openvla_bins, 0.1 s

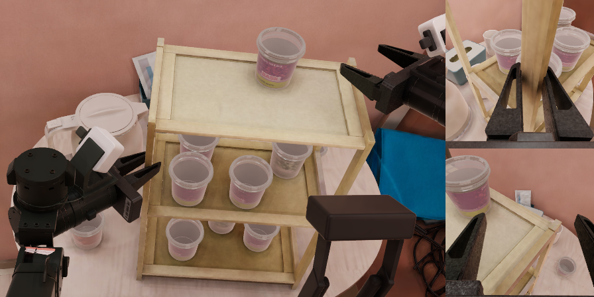R 205 -123 785, -64 -51 58, 77 -41 49, 83. L -104 23 798, 68 -38 63, 70 60 -39, 20. Camera 954, 13 -65 -75

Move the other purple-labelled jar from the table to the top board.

140 126 134 128 127 128 225 128 128 128 128 128 128 30
